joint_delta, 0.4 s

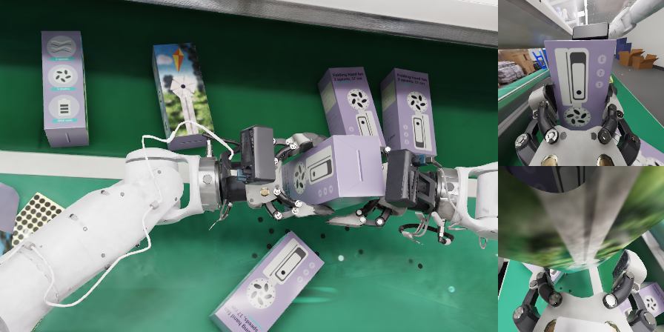R joints -21 -23 0 -111 -41 -28 -4, 366 -67 213, 19 91 -36, 98 -16 13, 118. L joints 54 -59 -30 -83 72 -35 45, 355 -44 257, 4 -95 30, -99 -8 -14, 86. Camera 135 211 849, 35 -22 -91, -1 -97 23

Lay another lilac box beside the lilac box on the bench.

R496536497476500499496501 L507512497481483505473473
